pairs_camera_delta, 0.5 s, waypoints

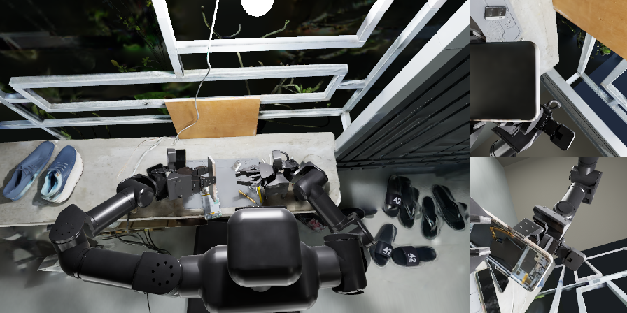R 16 85 1057, -99 13 -2, -12 -81 58, 25. L -92 72 1073, 94 -15 31, 34 35 -87, 79. Camera 1216, 0 -32 -95

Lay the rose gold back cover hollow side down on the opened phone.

R: position x=+40 y=-13 z=+18 rotation rx=+13.9 ry=+5.4 rz=-17.2 grip=+1 | L: position x=-5 y=+31 z=+24 rotation rx=-11.5 ry=-18.0 rz=-2.8 grip=-14
